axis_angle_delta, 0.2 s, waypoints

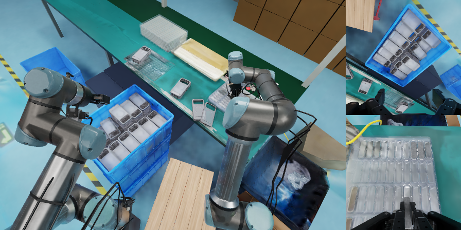R 685 -355 75, -23 -25 -94, -73 68 0, 13. L 373 356 420, 48 -2 -88, 2 100 -1, 88. Camera -82 48 1039, 55 0 -84, 3 -100 3

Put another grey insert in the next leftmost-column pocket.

right position: 1.6 1.9 -0.3; rotation: 0.23 0.97 -0.13 0.2; gripper: 1.2
left position: 0.0 0.0 0.0; gripper: 8.8
